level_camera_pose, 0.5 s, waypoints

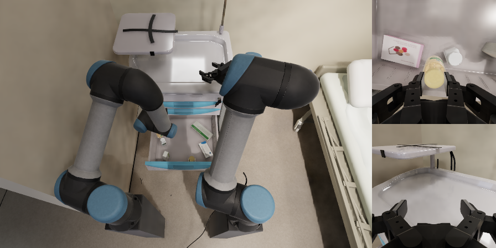R 96 798 813, -62 23 75, 77 0 64, 85. L -205 1179 662, 0 100 0, 11 0 -99, 30. Camera 938, -2 86 51, 100 2 0
R524700453438523575577500564085 L449795415500600500511500401030

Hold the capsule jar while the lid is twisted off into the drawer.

L470751413500600500512500401000
